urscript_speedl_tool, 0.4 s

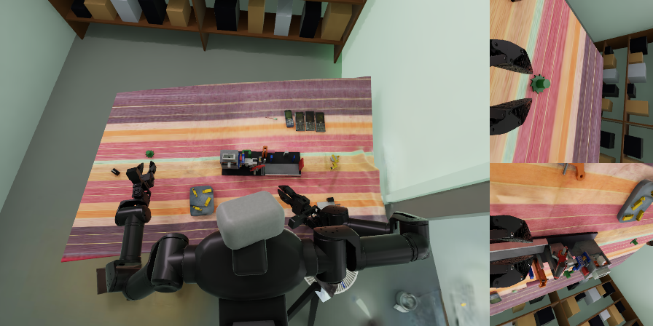R 158 1170 226, -61 44 66, 14 -76 64, 20. L -541 1199 372, -20 50 84, 97 2 23, 38. Camera 1286, -1 96 30, 100 2 0

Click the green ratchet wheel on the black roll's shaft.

speedl(in_tool([0.000, 0.000, 0.000, 0.00, 0.00, 0.00]), a=5) # right
rq_move(199) # right
speedl(in_tool([-0.008, -0.014, 0.010, 0.04, 0.01, -0.05]), a=5) # left
rq_move(147) # left
